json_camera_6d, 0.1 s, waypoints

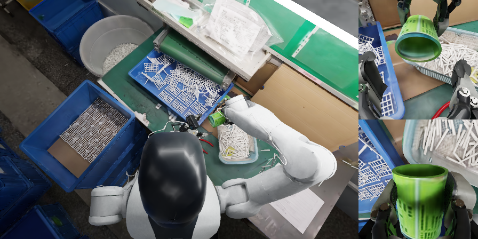R 244 -19 1022, 3 8 100, 41 91 -9, 62. L 140 23 997, 89 -40 23, 45 85 -28, 93. Camera 1124, -2 -31 -95
{"right": {"position": [0.244, -0.019, 1.022], "rotation": [0.913, -0.409, 0.006, 0.408, 0.909, -0.088], "gripper": 0.062}, "left": {"position": [0.140, 0.023, 0.997], "rotation": [0.080, -0.354, -0.932, 0.454, 0.845, -0.282], "gripper": 0.093}}

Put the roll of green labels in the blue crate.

{"right": {"position": [0.244, -0.019, 1.023], "rotation": [0.913, -0.407, 0.008, 0.407, 0.909, -0.088], "gripper": 0.050}, "left": {"position": [0.186, 0.003, 1.009], "rotation": [0.079, -0.350, -0.933, 0.457, 0.845, -0.279], "gripper": 0.092}}
